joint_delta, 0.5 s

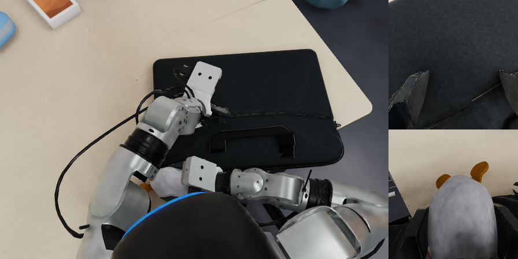R joints 3 -52 31 -41 32 20 6, 204 -26 54, 54 75 -37, 81 -59 -1, 54. L joints -88 -11 -50 51 -68 59 12, 311 -170 64, 32 -49 -82, -79 -60 5, 79. Camera 50 1 695, 33 -18 -93, -48 -88 0

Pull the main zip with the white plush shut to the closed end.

R560450456495516451524486 L540513469473510509512501
